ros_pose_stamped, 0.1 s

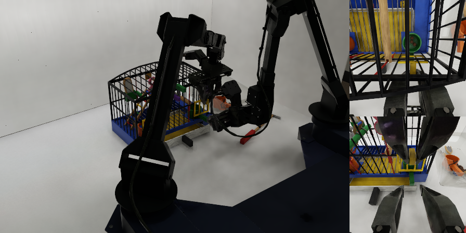R 291 -121 73, 90 2 -44, 2 -100 1, 33. L 330 -119 126, 13 1 -99, 4 -100 0, 12. Camera -485 553 668, 72 -48 -50, -56 -83 0
right_pose: {position: {x: 0.2912, y: -0.1209, z: 0.0729}, orientation: {x: -0.848, y: -0.011, z: -0.529, w: 0.003}}
right_gripper: {position: 0.0330}
left_pose: {position: {x: 0.3303, y: -0.1194, z: 0.1263}, orientation: {x: -0.998, y: -0.020, z: -0.066, w: 0.002}}
left_gripper: {position: 0.0116}

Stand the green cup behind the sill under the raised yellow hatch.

right_pose: {position: {x: 0.2828, y: -0.1357, z: 0.0856}, orientation: {x: -0.848, y: 0.048, z: -0.527, w: -0.019}}
right_gripper: {position: 0.0338}
left_pose: {position: {x: 0.3303, y: -0.1184, z: 0.1257}, orientation: {x: -0.998, y: -0.021, z: -0.066, w: 0.002}}
left_gripper: {position: 0.0303}
